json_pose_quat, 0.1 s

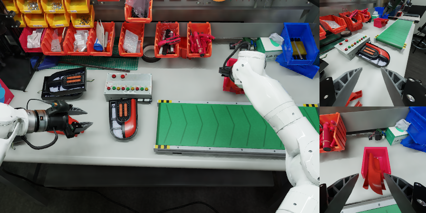R 689 -295 127, 61 -12 -78, -22 -97 -2, 61. L 515 271 124, 38 -69 -61, -88 -48 0, 44. Camera -9 -12 965, 56 2 -83, -2 -100 -4
{"right": {"position": [0.689, -0.295, 0.127], "rotation": [0.026, 0.937, -0.110, 0.330], "gripper": 0.061}, "left": {"position": [0.515, 0.271, 0.124], "rotation": [0.223, 0.772, -0.457, 0.381], "gripper": 0.044}}

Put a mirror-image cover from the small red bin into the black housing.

{"right": {"position": [0.692, -0.295, 0.122], "rotation": [0.028, 0.937, -0.110, 0.330], "gripper": 0.060}, "left": {"position": [0.515, 0.271, 0.123], "rotation": [0.223, 0.772, -0.458, 0.381], "gripper": 0.045}}
